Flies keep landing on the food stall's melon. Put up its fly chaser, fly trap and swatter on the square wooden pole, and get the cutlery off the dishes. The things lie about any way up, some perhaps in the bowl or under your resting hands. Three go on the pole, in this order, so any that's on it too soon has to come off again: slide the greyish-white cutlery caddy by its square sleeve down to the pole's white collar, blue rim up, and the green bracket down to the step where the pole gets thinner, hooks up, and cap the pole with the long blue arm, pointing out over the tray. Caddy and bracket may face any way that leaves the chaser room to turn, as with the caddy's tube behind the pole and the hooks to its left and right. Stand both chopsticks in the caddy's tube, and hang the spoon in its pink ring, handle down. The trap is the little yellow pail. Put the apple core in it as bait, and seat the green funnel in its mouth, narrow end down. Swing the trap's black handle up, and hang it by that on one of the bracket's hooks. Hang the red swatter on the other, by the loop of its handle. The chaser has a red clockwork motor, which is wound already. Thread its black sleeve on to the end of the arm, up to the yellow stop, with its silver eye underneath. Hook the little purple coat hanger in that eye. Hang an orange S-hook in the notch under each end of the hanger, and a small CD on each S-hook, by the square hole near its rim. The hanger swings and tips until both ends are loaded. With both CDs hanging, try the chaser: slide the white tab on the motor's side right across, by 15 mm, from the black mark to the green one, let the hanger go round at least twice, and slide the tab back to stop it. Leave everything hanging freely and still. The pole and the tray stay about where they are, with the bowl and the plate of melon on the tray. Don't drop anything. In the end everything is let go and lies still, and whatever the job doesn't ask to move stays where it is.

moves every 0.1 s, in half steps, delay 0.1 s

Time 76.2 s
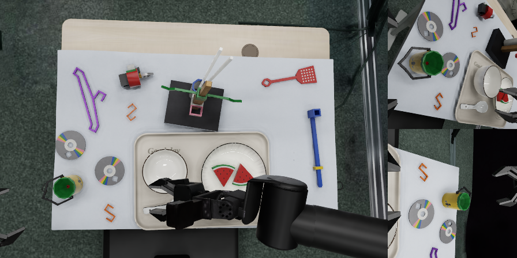C585 R493690217422563497496500600052e609616199 L415689214565571528539500408086e372574179

R619540479501482490500
R586560473499484490500
R556570474499488490500
R524556476500492494500e489520487
R510542479498494496500e487520489
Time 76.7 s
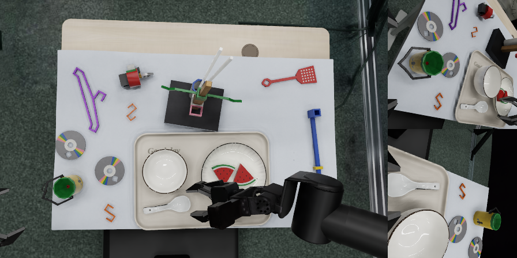C585 R514702213428568487482500598052e616609196 L415689214565571528539500408086e372574179

R501520488
R502508494
R502502494
R500502494
R502502494
R502502494
R502502494
R502502494
R502502494
R502502496
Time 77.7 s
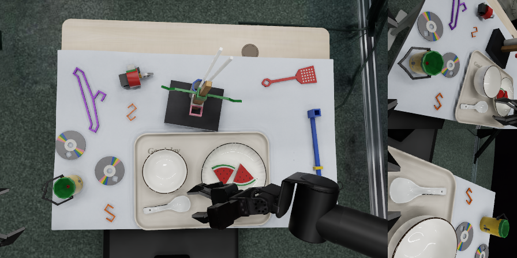C585 R515706211429569486481500598052e614612195 L415689214565571528539500408086e372574179

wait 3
R481522493498502496500
R459542489495504492500
R463530489
R477520494
R482522497
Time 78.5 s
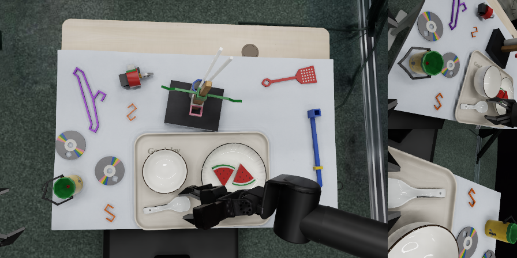C585 R509712209431571485482503598052e610616196 L415689214565571528539500408086e372574179

R482512495
R492506497
R498504502500500500460
R498502500500500500460
R498500500500500500460
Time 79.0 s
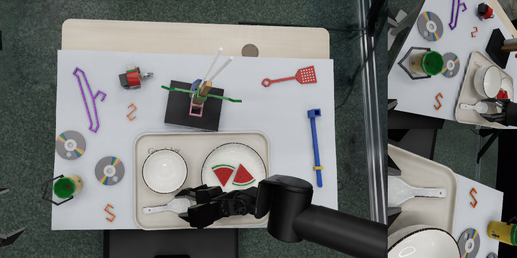C585 R507714209431571485482503598042e607618196 L415689214565571528539500408086e372574179

R500500502500500500460
R500500502500500500460
R500486500
R500472500
R498446504
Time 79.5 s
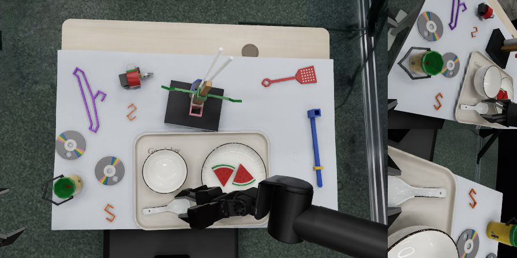C585 R507714208431571485482504598042e608618196 L415689214565571528539500408086e372574179

R498428506
R497450508
R498482506
Re501502492
hold
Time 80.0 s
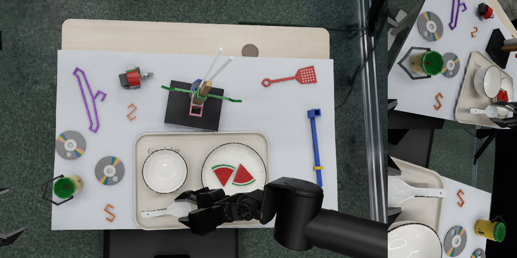C585 R507703208431571485482503598042e612614196 L415689214565571528539500408086e372574179

hold
hold
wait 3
R505490508508492497490 L506512504502500494500
R509480513516482497490 L513522507505500488500
R514466529528472494490 L521534512511498481500
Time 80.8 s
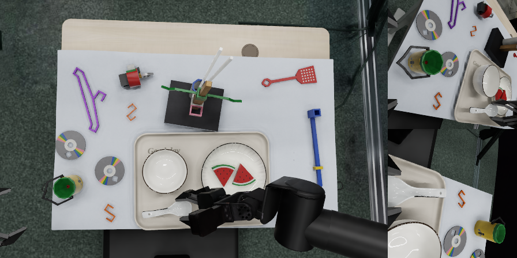C585 R508702209433572485478500597042e613613196 L416691214567568528539500408086e373578178

R521458539535466491490 L523542516512498477500
R522446550539462487490 L521540514510496479500
R523442558543460485490 L515534517509496483500
R517438567545462485490 L509524513507498487500
R519440569543466481490 L505516512505498492500
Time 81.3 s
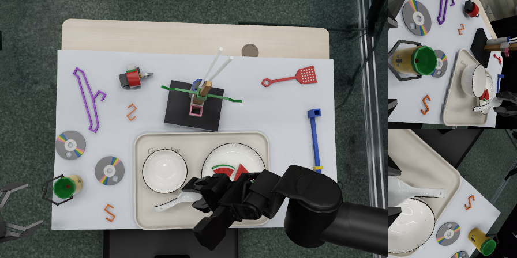C585 R514690221446584491445474580042e616605203 L422699216578552534540500408086e380600170

R515440571542466479490 L499508508
R514440575544466479490 L498502506
R510442575544468477490e494482529 L498498504
R506444574544468475490e488486531
R500446574544470473490
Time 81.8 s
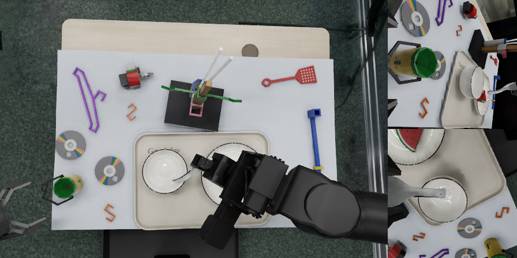C585 R519676240467593513418464545042e616598211 L423701217579550535540500409086e383605169

R500448574544470471490
R495452569544470471490
R495456567544470469490
R491464561544470467490
R486468559544470467490
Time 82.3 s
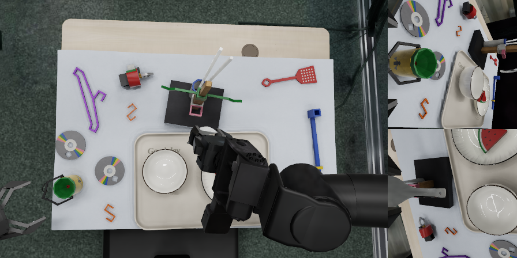C585 R520664259486588545402480508042e610594221 L423701218579550535540500409086e383605169

R485476543536474471490
R487482535530480476490e470504524
R490490521521486482490e477508514
R491496513513490489490
R494500504508494493490
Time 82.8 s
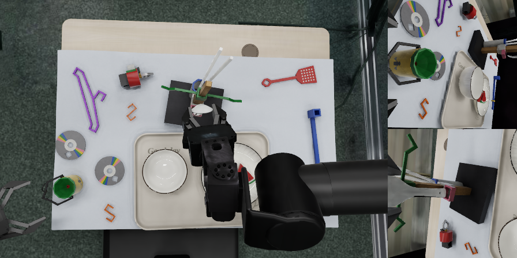C585 R517658268493575566401503487042e603594228 L423701218579550535540500409086e383605169

hold
hold
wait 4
R500506504500510502490
R500510506500520504490
R498518500500514502490
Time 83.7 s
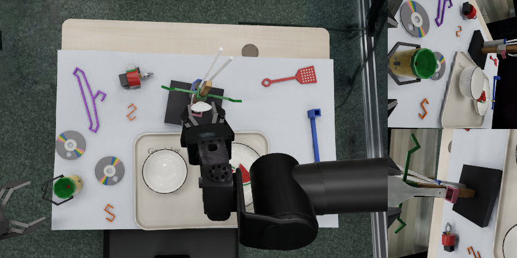C585 R517659269497573568401505491042e601595229 L423701218579550535541500409086e383605169

R498522498
R500532500498502500490
R500538502
R500544502496500502490
R500546502
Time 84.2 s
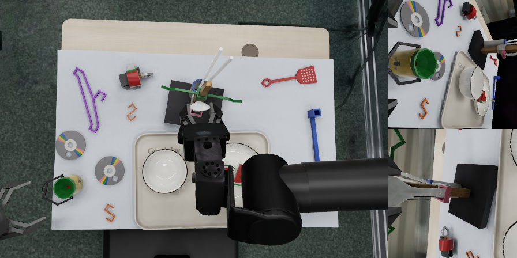C585 R517666270499573568400504495042e598599229 L423701218579550535541500409086e383605169

R502530502
R500526498
R498528500498500500490
R500522496
R500518496
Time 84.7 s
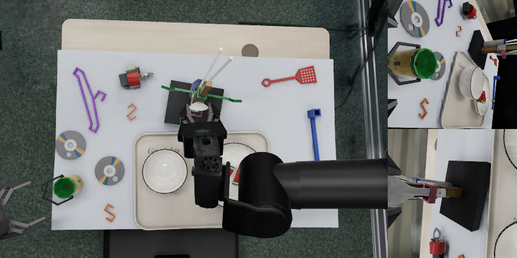C585 R517673271499574567400504495042e597602228 L423701218579550535541500409086e383605169

R498520496496500502490
R500520496
R500516498
R500516496
R498518496
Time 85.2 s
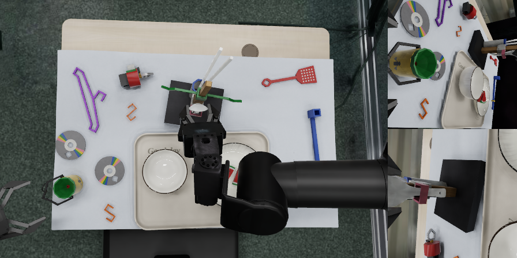C585 R517677271499575566400503495042e597603227 L423701218579550535541500409086e383605169

R498516496
R500508498
hold
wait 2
R500502500498502500514
R500502500498502500511
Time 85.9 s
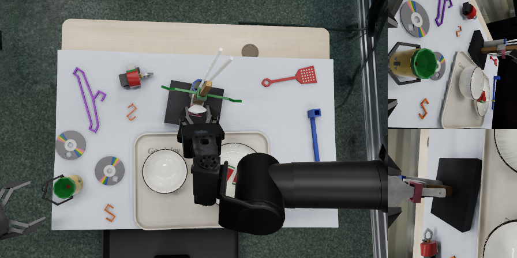C585 R517679270499575566400503495043e596604227 L423701218579550535541500409086e383605169

R500500500500500500509
hold
hold
hold
hold
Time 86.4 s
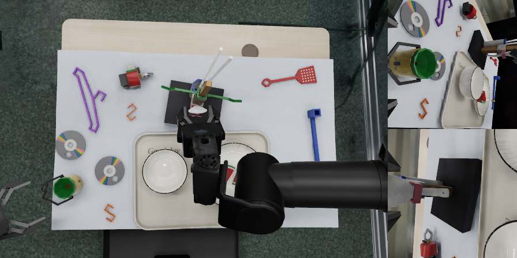C585 R517679271499575566400503495052e596604227 L423701218579550535541500409086e383605169

R501486486
R500470474
R499450460
R498436452
R498460470
R497486492
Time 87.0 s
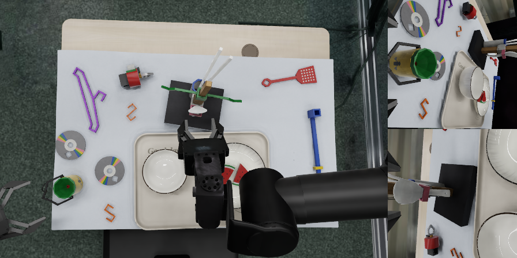C585 R517670262499576565400503495052e599602226 L423701218579550535541500409086e383605169

R502496502
hold
R502498504
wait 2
L515510507500498502500
L527518512
L533516514
L527512514500498500500
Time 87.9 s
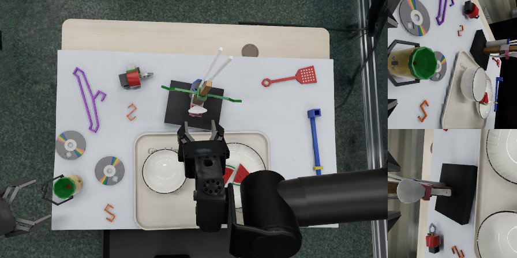C585 R517669261499575566400503495052e599602226 L426703219578551536541500409086e384606169

L521510512
L519508509
L515508509
L513506507
L513506507
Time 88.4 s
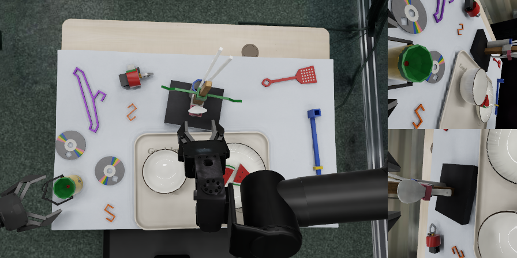C585 R517669261499575566400503495052e599602226 L430706221578551536542500409086e385609169

L513506507
L510504505
L506502506
L502500504500500500460
L502500502500500500460
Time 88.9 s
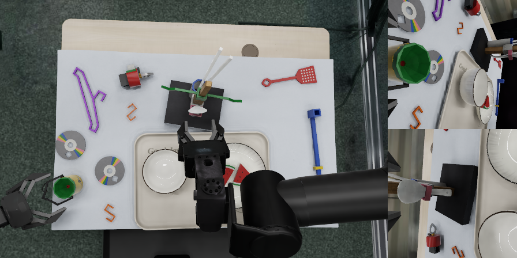C585 R517669261499575566400503495052e599602226 L432707222578551536542500409081e386610169

L502500502502500500460
L500500502502500500460
L500500500500500500460
L500500500500500500460
hold
